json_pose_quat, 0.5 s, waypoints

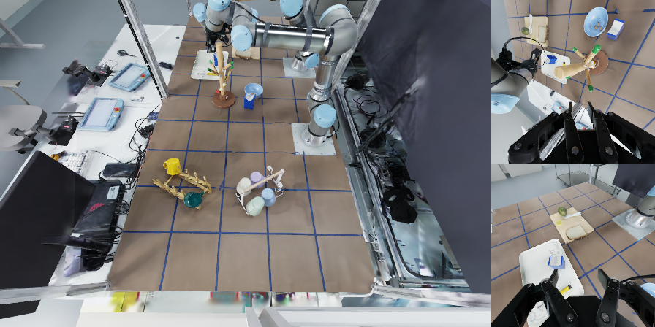R 610 -250 260, -27 -54 -80, -88 48 -3, 83. L 637 121 429, 30 -44 -85, -18 85 -50, 34. Camera 447 1137 1015, -2 -49 -87, -100 -1 3
{"right": {"position": [0.610, -0.250, 0.260], "rotation": [0.267, 0.479, -0.818, 0.177], "gripper": 0.083}, "left": {"position": [0.637, 0.121, 0.429], "rotation": [0.122, -0.126, 0.953, -0.248], "gripper": 0.034}}

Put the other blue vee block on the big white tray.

{"right": {"position": [0.444, -0.128, 0.312], "rotation": [0.145, 0.519, -0.834, 0.121], "gripper": 0.084}}
